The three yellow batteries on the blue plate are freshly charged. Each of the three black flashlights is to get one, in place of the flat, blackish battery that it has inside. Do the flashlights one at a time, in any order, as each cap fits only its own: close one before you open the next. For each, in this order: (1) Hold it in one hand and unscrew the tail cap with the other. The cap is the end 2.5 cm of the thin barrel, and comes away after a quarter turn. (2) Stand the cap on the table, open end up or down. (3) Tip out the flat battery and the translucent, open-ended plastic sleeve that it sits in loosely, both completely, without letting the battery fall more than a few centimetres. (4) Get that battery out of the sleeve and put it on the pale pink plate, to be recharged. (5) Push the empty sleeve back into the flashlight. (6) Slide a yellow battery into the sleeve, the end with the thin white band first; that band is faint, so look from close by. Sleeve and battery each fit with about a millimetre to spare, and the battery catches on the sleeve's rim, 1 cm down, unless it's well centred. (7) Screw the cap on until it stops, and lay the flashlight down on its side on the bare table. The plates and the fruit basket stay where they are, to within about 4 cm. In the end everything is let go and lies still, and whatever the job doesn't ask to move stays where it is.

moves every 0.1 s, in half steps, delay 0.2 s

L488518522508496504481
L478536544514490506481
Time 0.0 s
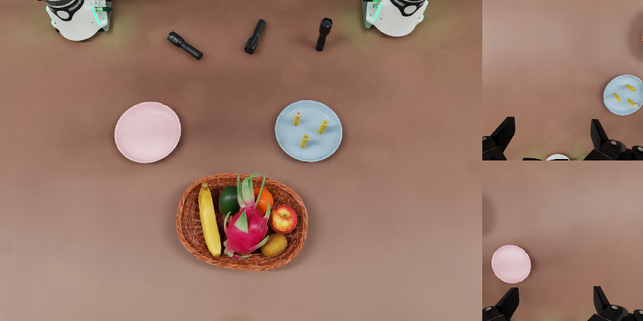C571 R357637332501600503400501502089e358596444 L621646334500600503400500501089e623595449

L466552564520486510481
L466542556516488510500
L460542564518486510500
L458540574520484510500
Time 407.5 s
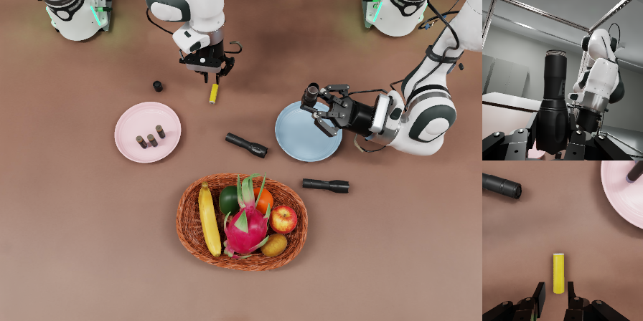C571 R473745399497598480401500513031e392604444 L534702359407470521528481594038e620621404

R500474498446506508500
R502472496444506510500
R504472494442506508500
R508484490454506506500
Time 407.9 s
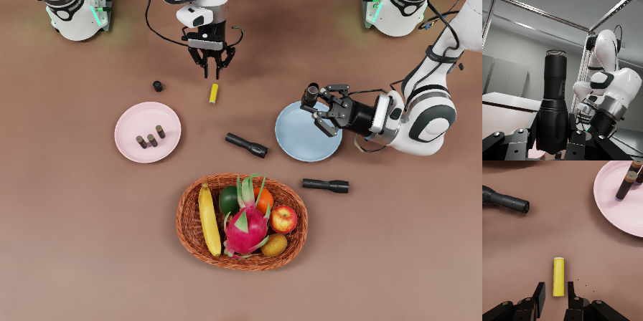C571 R473743402494589455401500513031e393603450 L534702359407470521528481594038e620621404

R512498486466506504500
R512512480478506502500
R512522474482506502500
R514526472484506502500
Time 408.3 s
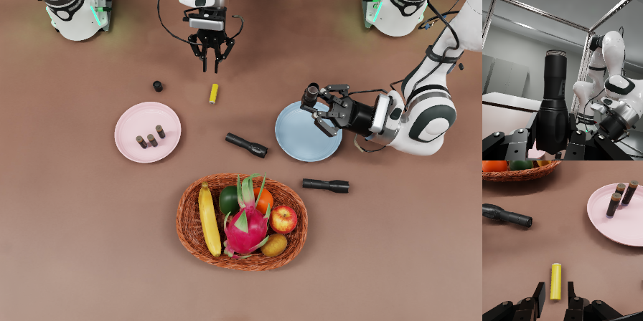C571 R472741404492578438401500513031e395603454 L534702359407470521528481594038e620621404

R516526476482506504500
R520522478484504502500
R524516480486504502500
R526510478488504500500
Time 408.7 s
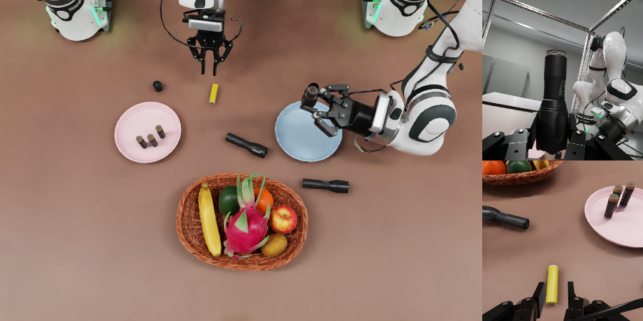C571 R471744404491575434401500514031e398605454 L534702359407470521528481594038e620621404

R524504476490506500500
R524502476490506500500
R522502476490504500500
R522504478492504500500
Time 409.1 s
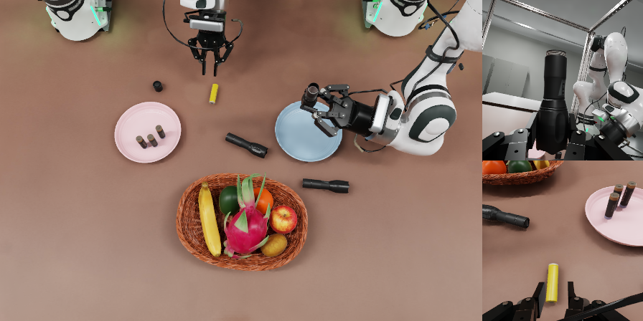C571 R471745404491574433401500513031e399606454 L534702359407470521528481594038e620621404

R520506482492504500500
R516506488
R510504492
R504500498
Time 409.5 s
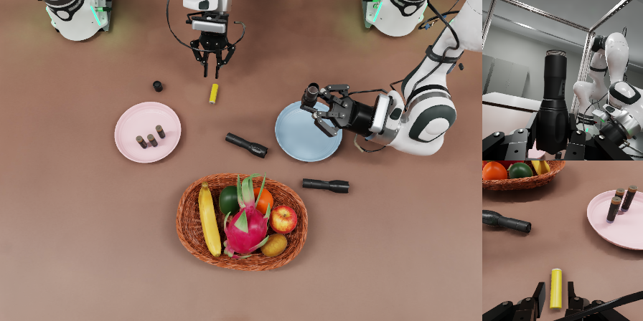C571 R473745402489571431401500515031e401607455 L534702359407470521528481594038e620621404

hold
R496494500
R496494500
R496494502
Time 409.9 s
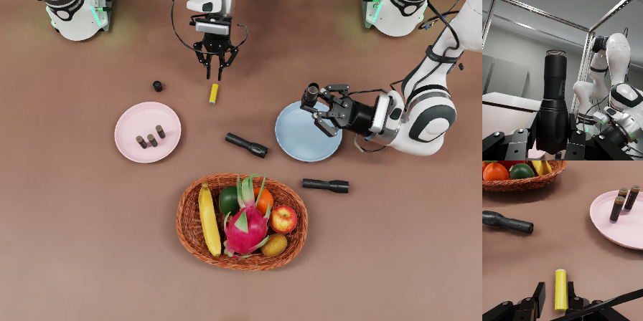C571 R474746401489570430401500516031e404608455 L534702359407470521528481594038e620621404

R496494502
R496494502
R496494502
R496494502
R496494502
R496494502
R494496502
R492498502
R492500502
R494502502
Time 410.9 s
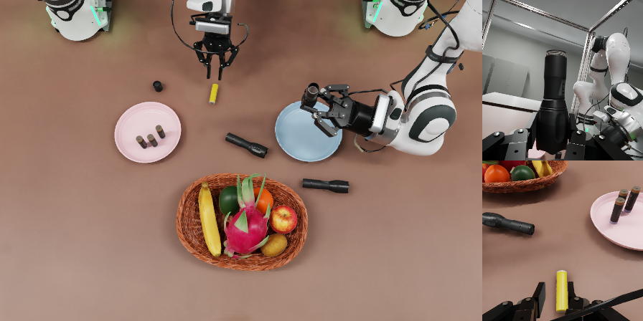C571 R474745401489570430401501516031e403608455 L534702359407470521528481594038e620621404

hold
hold
hold
hold
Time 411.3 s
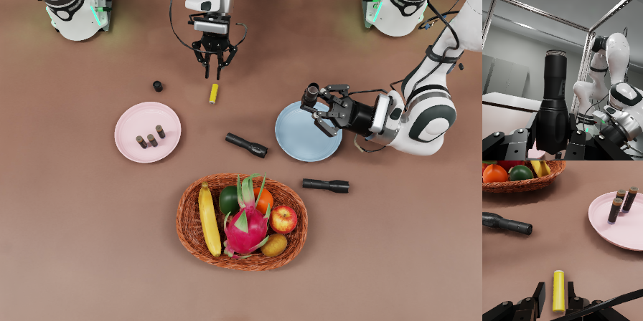C571 R473745401489570430401500516031e403608455 L534702359407470521528481594038e620621404

R504518498
R502534498
R502552498
R504564498
R506562496
R508560496
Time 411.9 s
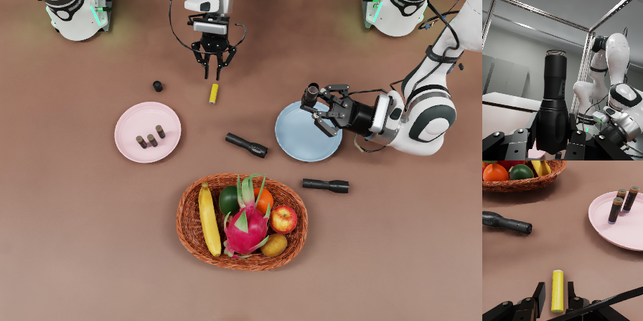C571 R473747401489570430401500515031e403608455 L534702359407470521528481594038e620621404

R512554494
R516550494
R520546492
R520544492
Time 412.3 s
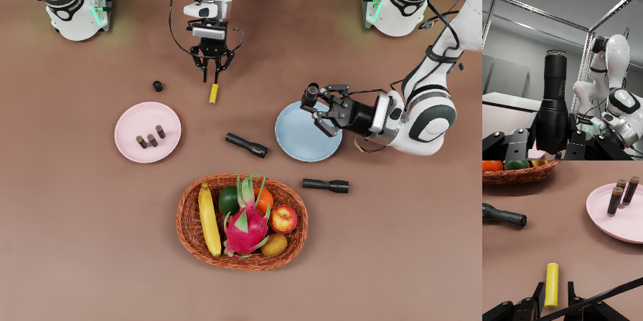C571 R471752402489570430401499515031e406610454 L534702359407470521528481594038e620621404

R520544490
R520544490
R520544490
R520538492
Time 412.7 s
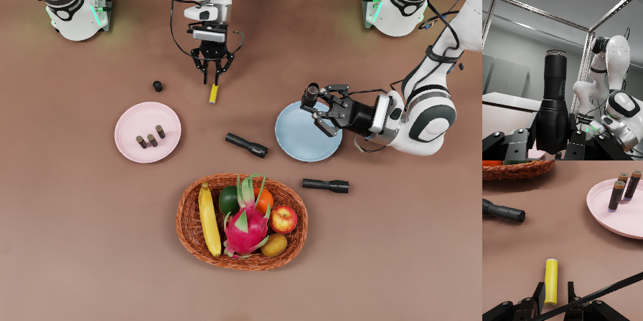C571 R471755402489570430401499515031e408612453 L534702359407470521528481594038e620621404

R520534492
R520528492
R518526492
R518524492
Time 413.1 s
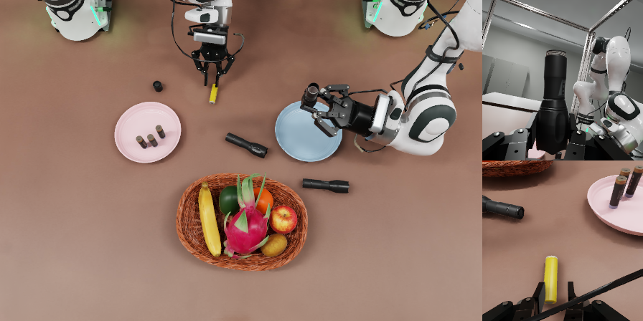C571 R471757402489571430401499515031e410613453 L534702359407470521528481594038e620621404

R518524492
R516524492
R512518494
R506512496
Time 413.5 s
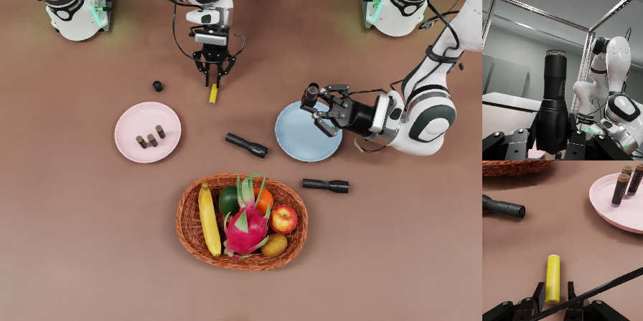C571 R473758401489571430401500515031e411614453 L534702359407470521528481594038e620621404

hold
R500496500
R498492502
R496492502
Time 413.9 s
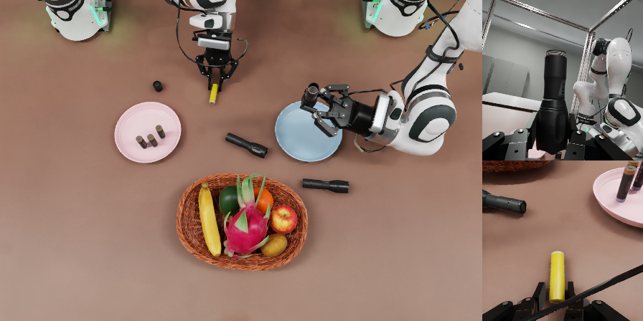C571 R474761400489571430401500516031e413616452 L534702359407470521528481594038e620621404

R496492502
R496492502
R496492502
R496492502
R496492502
R496492502
R496494502
R494496502
R492498502
R494500502
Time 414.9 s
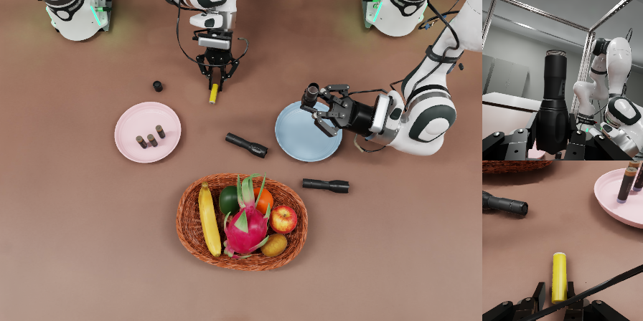C571 R474760400489571430401501516031e413616452 L534702359407470521528481594038e620621404

R496500502
hold
hold
hold
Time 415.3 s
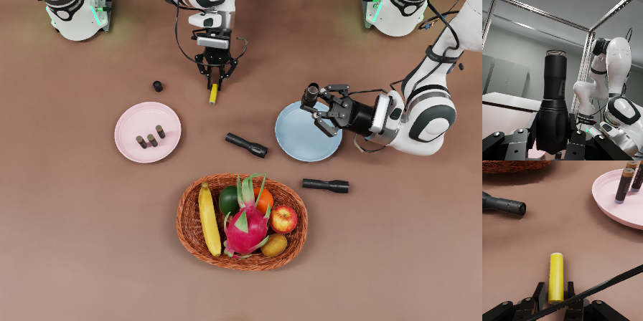C571 R473760401489571430401500516031e413616452 L534702359407470521528481594038e620621404

hold
R502500500500500500469
R502500500500500500469
R502500500500500500471
R502500500500500500482
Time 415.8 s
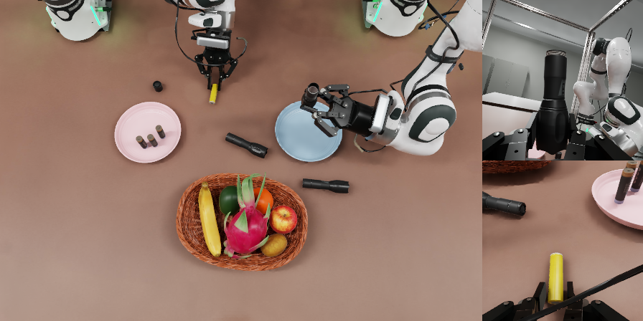C571 R473760401489571430401500516024e412615452 L534702359407470521528481594038e620621404

R502500500500500500482
R502500500500500500482
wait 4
R502472500502502500490 L472500510
R502444500502502498490 L444500518
R500420500504504498490 L416500526
R492426502504504500490 L424504524
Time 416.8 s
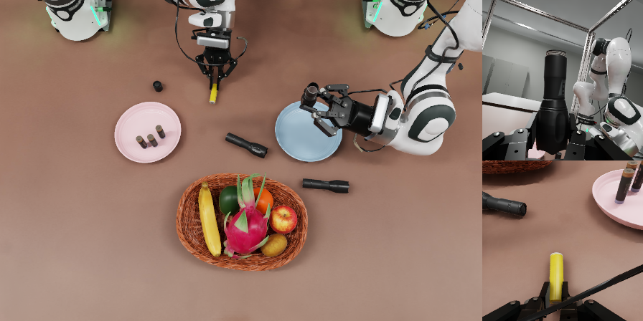C571 R474759401490571430401501516018e412615453 L533702360407470521528480594038e619621404

R480434504508512494490 L420506526
R474444506512518490490 L420506526
R474450506516524486490 L414506526
R478464506516520488490 L430506522
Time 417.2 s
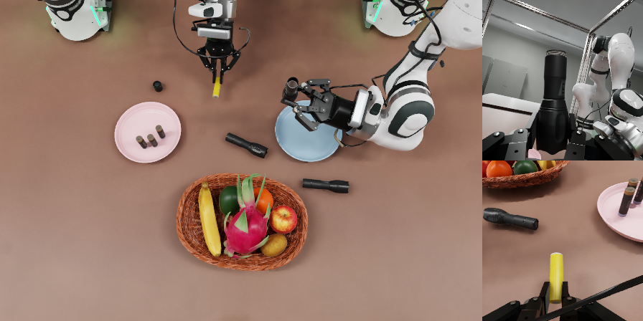C571 R477748400492571430401505516018e405610453 L521701363407469521529479593038e615621404

R482464506516520486490 L428508524494500498490
R482462510518520484490 L424508524494498498490
R484458510520522482490 L414508524494498498490
R484464510516518486490 L428508520494498498490
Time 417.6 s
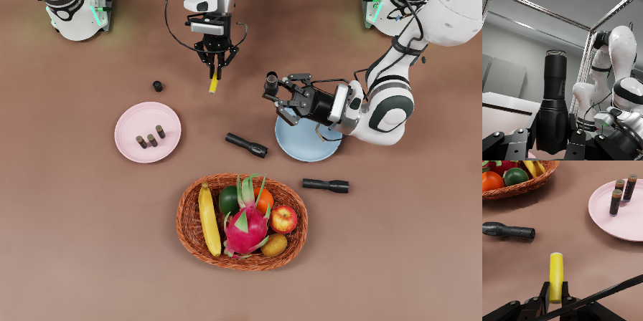C571 R476742400493575435404512525018e399605453 L510701367407469522529478593038e611620405

R484460510516518486490 L424508522494500500490
R486460512518520484490 L420508520492500500490
R488456512520522482490 L410508518492498500490
R488464508516516486490 L422508512492498500490
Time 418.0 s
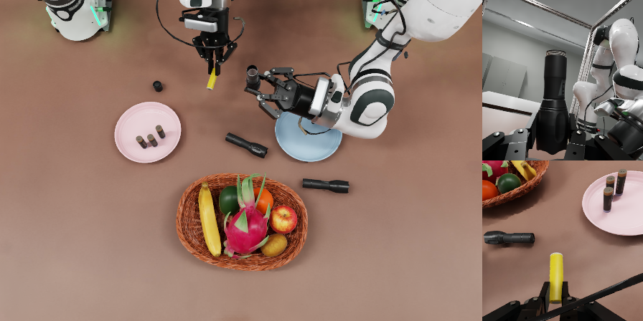C571 R475736400495580440408519534018e392602454 L499701371407469521529477593038e607621406

R488460508516516484490 L418508514492500500490
R488460510518518484490 L414508516494500500490
R488454510520522480490 L406508516494498500490
R490462508516518486490 L420508512492498500490
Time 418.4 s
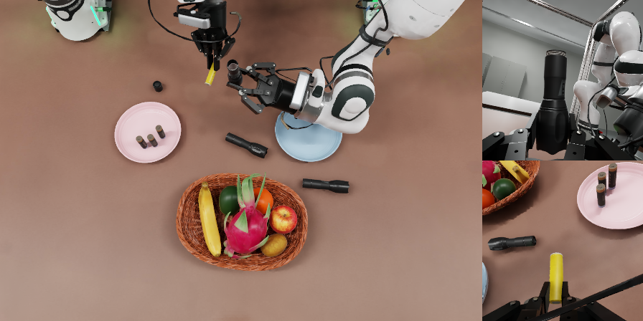C571 R475729400498584445413525543018e386599454 L488701375407469521529478593038e602622406

R490450506518520480490 L446508506492500500490
R490440508522524474490 L472506498492500500490
R490426508526530468490 L488506490492498500490
R488416504526532466490 L492506488494498500490
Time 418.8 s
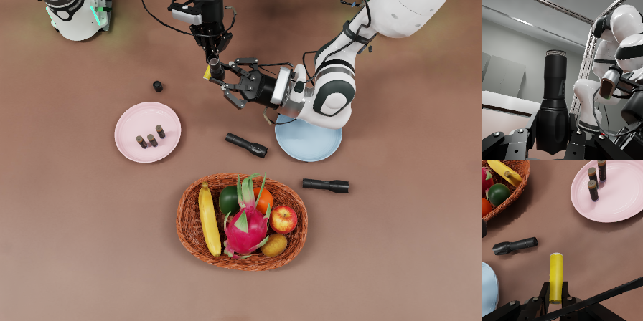C571 R475723401501588452421530553018e379597456 L478701378407469522529478593038e598624406

R488412504526532464490 L492506490494498500490
R488412504526532464490 L492506490494498500490e486502504
R490416500526532464490 L494506492494498500490e486502504
R492418496526532464490 L494504496
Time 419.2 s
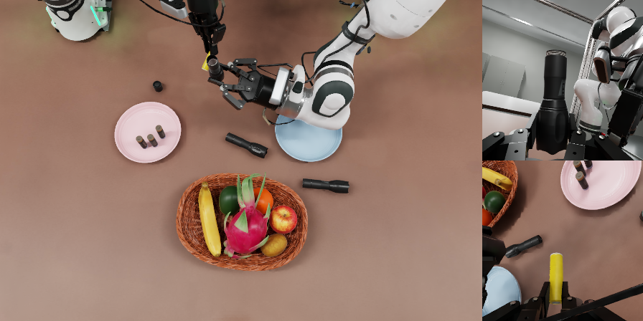C571 R476711401510592461436536568018e369595458 L477701378407469522529478593038e598624406

R494420486526532464490 L496502502
R496422480526532464490 L498498502
R498424470526532464490
R500428464526532462490
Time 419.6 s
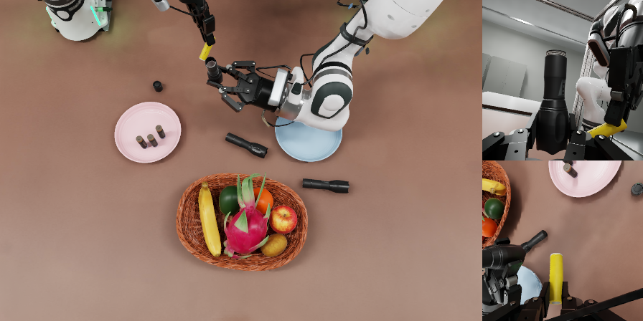C571 R475698399522593469455537581018e358594461 L477702377407470522528480594038e596624406

R500430460526532462490 L504498500
R500430458526532462490
R502430458526530464490
R504428460526530464490
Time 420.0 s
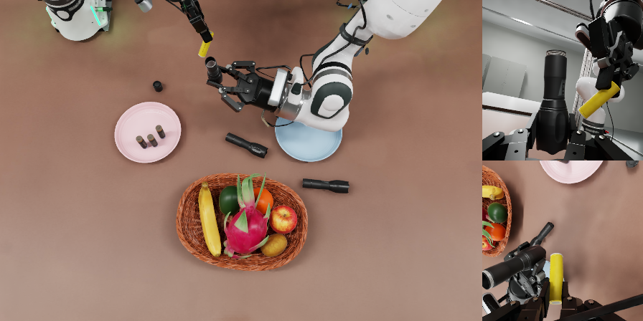C571 R475687393535590476477534591018e351594462 L477702377407470522528481594038e596624406

R508426460526530462490
R512422460526530462490
R514420460524530462490
R516418460524530462490
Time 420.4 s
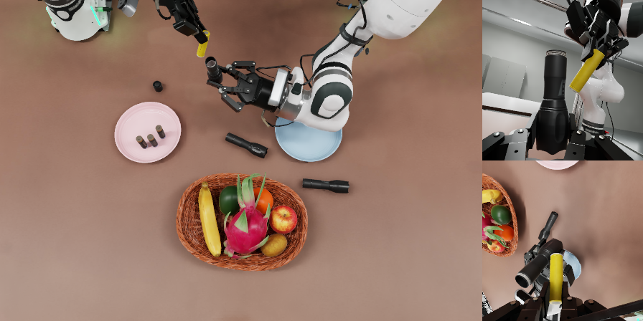C571 R475678386547585479498525597018e347595462 L477702377407470522528481594038e596624406

R516438474518522472490 Le492496508
R516442474518520474490 Le490496508
R518446476520520474490
R520446474520522474490
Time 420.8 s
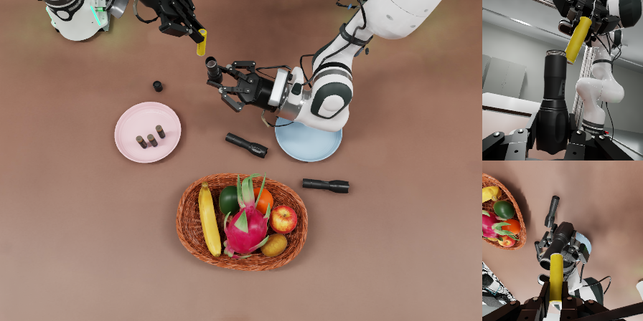C571 R475669380558579479514515598018e343595461 L477702377407470522528481594038e596625406

R518456480516516480490 L500496502
R518476486512512484490 L502494500
R518492490510508488490 L502496500
R518502492510508490490 L502496500
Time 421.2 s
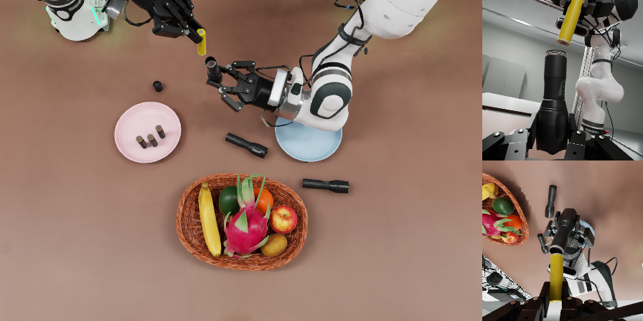C571 R475664376563574479524507597018e342595460 L477703377407470522528481594038e594625407

R516508490508506490490 L502496500
R514514490506506492490 L502496500
R514516488504506492490 L500496500
R516518486504504494490 L500496502
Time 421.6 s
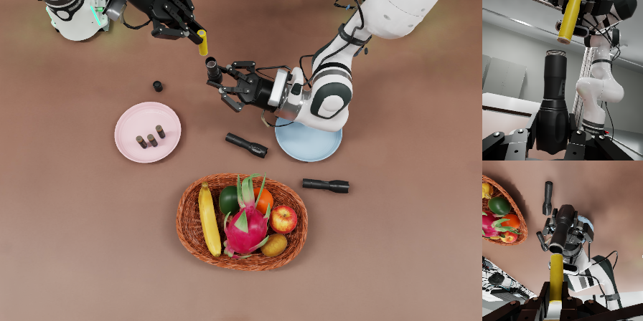C571 R475664376566572479527503596018e342596459 L477703377407470522528481594038e595625407

R516514486502504494490
R516508486
R518504488
R518502490
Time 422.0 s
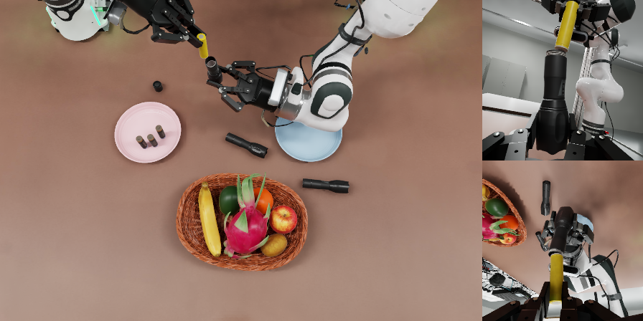C571 R475666375567571479529501596018e341596458 L477702377407470522528481594038e595624407

R518502490
R518502488
R516502488
R514500490
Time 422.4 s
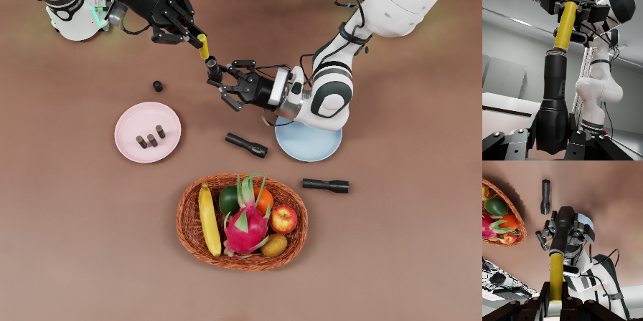C571 R475667375568570479529500596018e342596458 L477702377407470522528480594038e595624407

R512496492
R508494494
R504494498
R500496500
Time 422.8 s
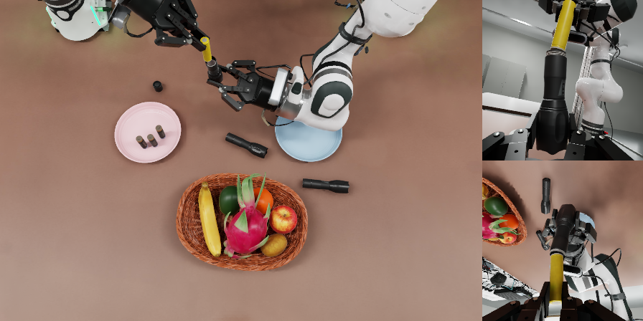C571 R477667374568570479530500596018e344595457 L477702377407470522528480594038e595624407

R498498504
R496500504
R496500504
R496500504
R496500504
R496500504
R496500504
R496500504
R496500502
R496500502
R496498502
R496504502
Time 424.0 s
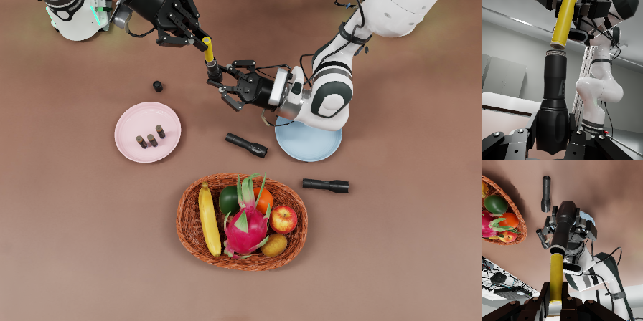C571 R478667374568570479530500596018e345595457 L477702377407470522528480594038e595624407

R498508502
R498514502
R500520502
R500522500
R500520500
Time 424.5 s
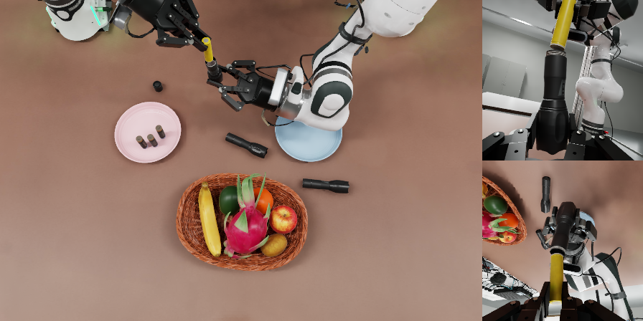C571 R477667374568570479529500596018e345595457 L477702377407470522528480594038e595624407

R502520498
R502520496
R504518496
R506516496
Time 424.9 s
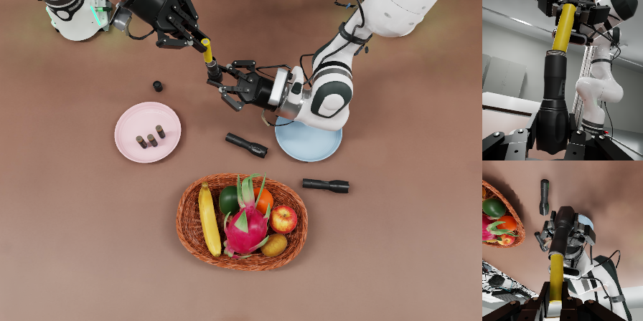C571 R477669374568571480529499596018e345595457 L477702377407470522528480594038e595624407

R506514498
R506514498
R506514498
R506514498
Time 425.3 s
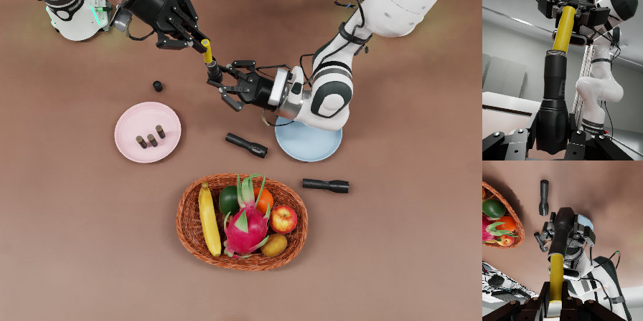C571 R477670374568571480529499596018e345595457 L477702377407470522528480594038e595624407

R506514498
R506514498
R504514498
R504514498
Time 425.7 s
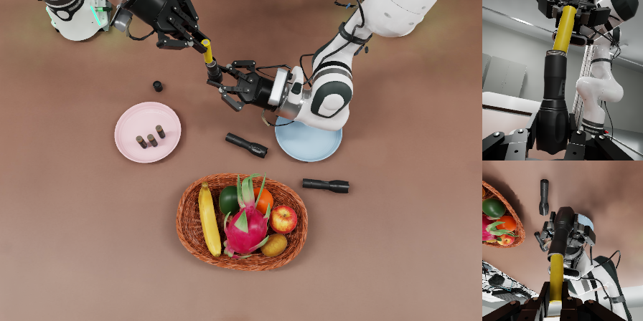C571 R477670374568570479529500596018e345595457 L477702377407470522528480594038e595624407

R502512498
R502512498 L500496500
R500510500 L500494500
R500510500 L500494502
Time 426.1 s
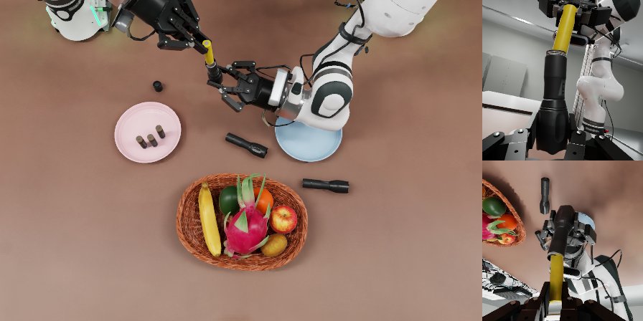C571 R477670374569569479530500596018e345595456 L477703377407471521528480594038e595624407

R500510500 L500494502
R500508500 L500492502
R500508500 L500492500
R500508500 L498492500
R500508500 L498492500
R500508500 L498492500
R500508500 L498492500
R500508500 L500492500
R500508500 L500492500
R500504496 L500492500
R498500494 L500494500
R498496492 L498496498
R498488490 L500510496
R496486492 L502516496500498494490
